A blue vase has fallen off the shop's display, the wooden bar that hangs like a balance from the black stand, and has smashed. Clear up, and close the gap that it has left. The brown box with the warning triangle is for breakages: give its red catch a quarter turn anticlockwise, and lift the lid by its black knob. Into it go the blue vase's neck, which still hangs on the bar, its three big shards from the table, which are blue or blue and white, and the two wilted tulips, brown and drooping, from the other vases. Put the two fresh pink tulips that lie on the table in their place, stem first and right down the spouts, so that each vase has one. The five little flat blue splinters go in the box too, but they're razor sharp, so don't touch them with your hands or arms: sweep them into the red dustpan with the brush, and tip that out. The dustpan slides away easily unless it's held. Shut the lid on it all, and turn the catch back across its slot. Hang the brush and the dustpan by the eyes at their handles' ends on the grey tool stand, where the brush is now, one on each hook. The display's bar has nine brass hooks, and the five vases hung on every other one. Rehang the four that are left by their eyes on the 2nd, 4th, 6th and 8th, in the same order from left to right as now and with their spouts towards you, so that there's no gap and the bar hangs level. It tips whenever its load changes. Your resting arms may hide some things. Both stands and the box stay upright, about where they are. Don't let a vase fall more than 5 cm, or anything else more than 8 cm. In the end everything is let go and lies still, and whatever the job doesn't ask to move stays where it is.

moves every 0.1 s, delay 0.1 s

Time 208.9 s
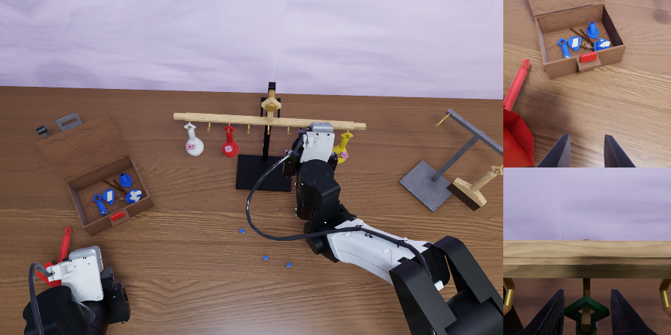C561 R536664363506512599600499494024 L439668290484562576598501520025

R500502500499500500494
R501502500499500500494
R501502500499500500494
R501502500499501500504
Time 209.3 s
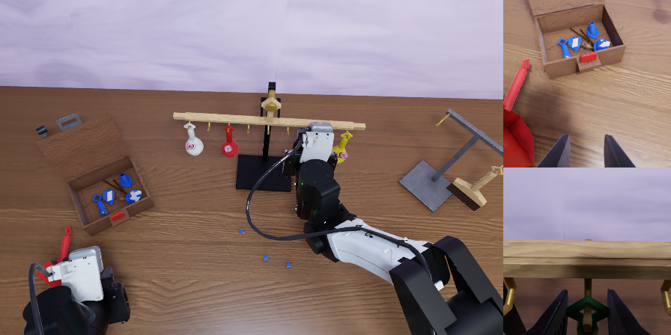C561 R535664363506512599600499495024 L439668290484562576598501520025

hold
R503497500
R506493499
R508490499
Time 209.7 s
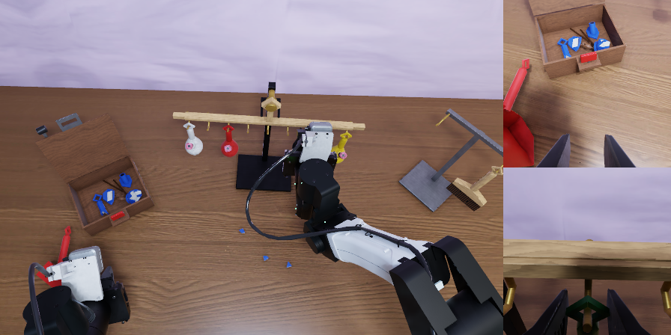C561 R535665364506513599600498495024 L439668290484562576598501520025

R511486499
R514483498
R517481498
R512481495501501501500
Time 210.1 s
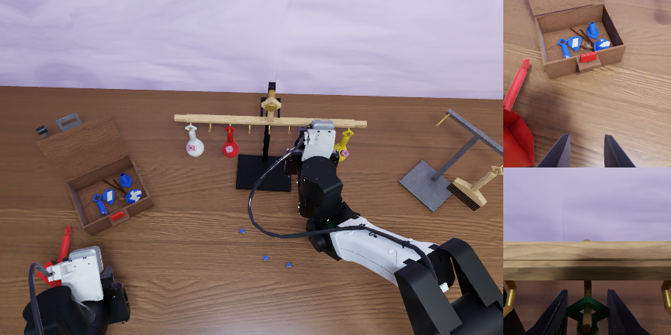C561 R537663364505514599600498495024 L439668290484562576598501520025

R506483492
R504487492
R502489493
R502489494
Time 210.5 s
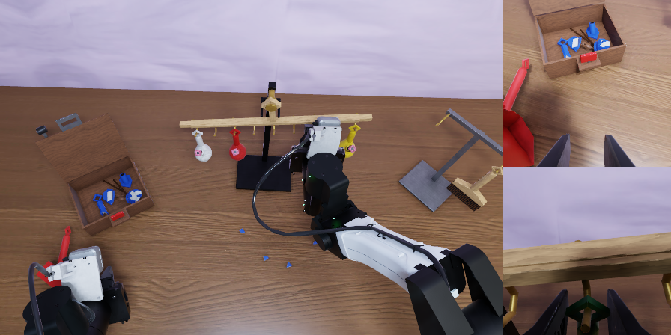C561 R538661364506515599600498495024 L439668290484562576598501520025

R502489494
R502489494
R502489494
R502490495
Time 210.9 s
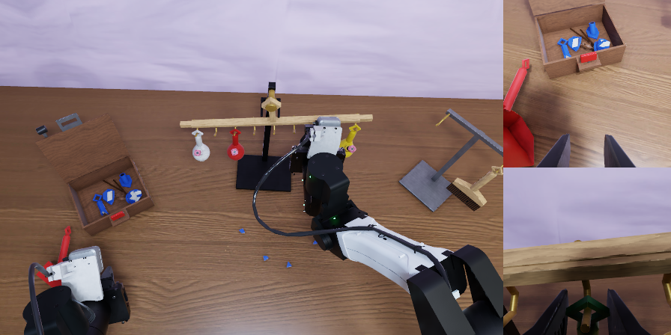C561 R539661363506515599600498495024 L439668290484562576598501520025

R501492497
R500494498
R499497499
R500497500
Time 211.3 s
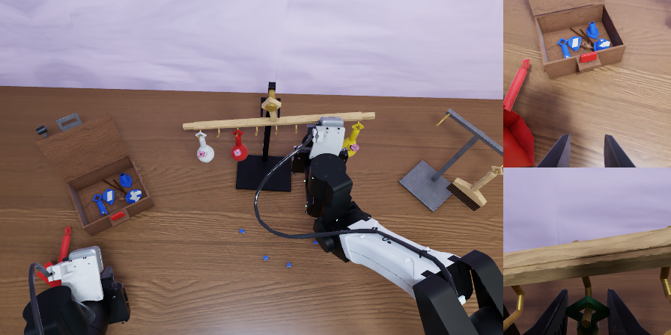C561 R539659362506514599600498494024 L439668290484562576598501520025

R500497500
R500497500
R500497500
R500498501
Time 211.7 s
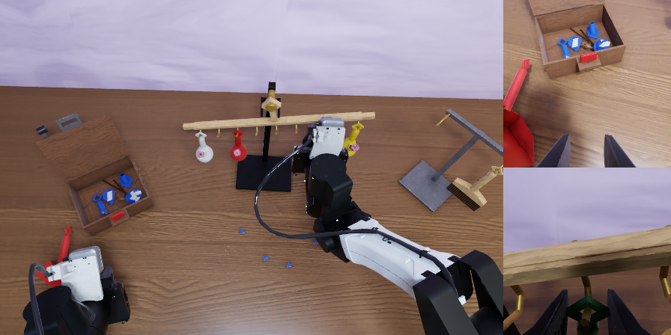C561 R539659362506514599600499494024 L439668290484562576598501520025

R500498501
hold
hold
hold
